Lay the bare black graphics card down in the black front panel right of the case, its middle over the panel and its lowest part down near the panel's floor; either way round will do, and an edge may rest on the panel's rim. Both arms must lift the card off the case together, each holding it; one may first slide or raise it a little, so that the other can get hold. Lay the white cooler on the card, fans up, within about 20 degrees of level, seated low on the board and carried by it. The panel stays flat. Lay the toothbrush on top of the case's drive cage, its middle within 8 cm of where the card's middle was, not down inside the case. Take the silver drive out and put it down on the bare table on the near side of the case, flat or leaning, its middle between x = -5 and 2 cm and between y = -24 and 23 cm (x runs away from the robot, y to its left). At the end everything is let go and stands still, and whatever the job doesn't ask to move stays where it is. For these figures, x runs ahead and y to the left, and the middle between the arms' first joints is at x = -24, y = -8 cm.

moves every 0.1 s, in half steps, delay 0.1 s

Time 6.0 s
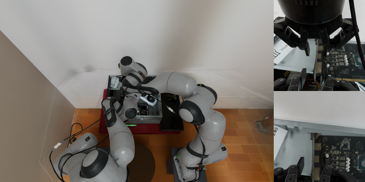C562 R483758407498598519600500509040e569659317 L484758393493561579600499509040e468666247

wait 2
R502498499
R502498499
R502496499500500500460 L500498500501500502460
R502498499500500500460 L500498500501500502460
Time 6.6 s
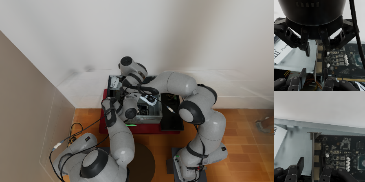C562 R483759407498598519600500509040e569659317 L484758393493561579600499509040e468666247

R502498499500500500461 L500498500501500502461
R502498499500500500477 L500498500501500502477
R502498499500500500492 L500498500501500502494
hold
